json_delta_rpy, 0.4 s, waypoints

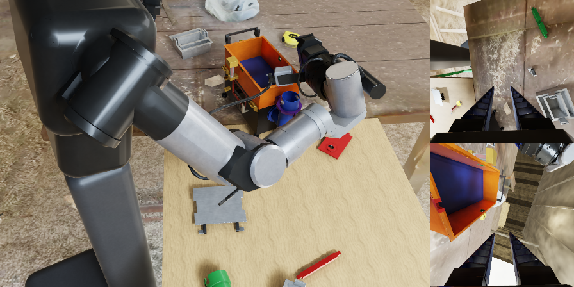R 519 17 276, 21 95 -24, -17 27 95, 34. L 237 388 182, -32 -9 -94, 41 88 -23, 39. Camera -108 -718 895, 32 61 -73, 89 -46 0

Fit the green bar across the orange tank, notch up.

{"right": {"position": {"x": -0.1, "y": 0.3, "z": -0.2}}, "left": {"position": {"x": -60.9, "y": 124.5, "z": -70.3}, "rotation": {"roll": 10.9, "pitch": 6.9, "yaw": 17.2}, "grip": 0.36}}
